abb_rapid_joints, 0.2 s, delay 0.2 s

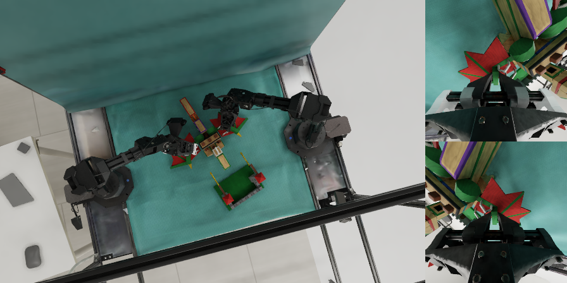R joints -33 13 17 27 68 -14, 122 -115 102, -40 14 -90, 77 -48 -42, 15. L joints 17 2 32 -26 43 -36, 50 89 101, -21 -35 -91, -29 -87 40, 15. Camera -94 22 1495, 12 -4 -99, -24 -97 1
T_ROB_R: MoveAbsJ [-32.8,12.7,17.5,26.9,68.1,-13.6], vmax, fine, tool0;
T_ROB_R: g_MoveTo 14.9;
T_ROB_L: MoveAbsJ [16.8,1.6,31.9,-26.4,42.7,-36.3], vmax, fine, tool0;
T_ROB_L: g_MoveTo 15.0;

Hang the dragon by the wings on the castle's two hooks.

T_ROB_R: MoveAbsJ [-26.8,2.9,21.3,24.8,71.1,-4.9], vmax, fine, tool0;
T_ROB_R: g_MoveTo 0.0;
T_ROB_L: MoveAbsJ [8.0,-0.4,25.1,-20.2,48.6,-50.5], vmax, fine, tool0;
T_ROB_L: g_MoveTo 0.0;
